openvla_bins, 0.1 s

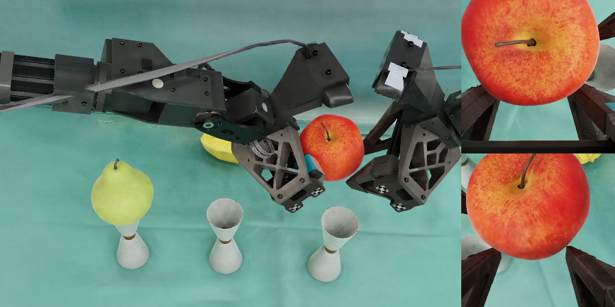R 155 11 694, -61 27 75, 38 -73 57, 51. L 93 18 706, 57 34 75, 34 73 -59, 50. Camera 715, 0 -63 -78

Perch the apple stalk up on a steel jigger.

128 128 128 128 128 128 224 128 128 128 128 128 128 226
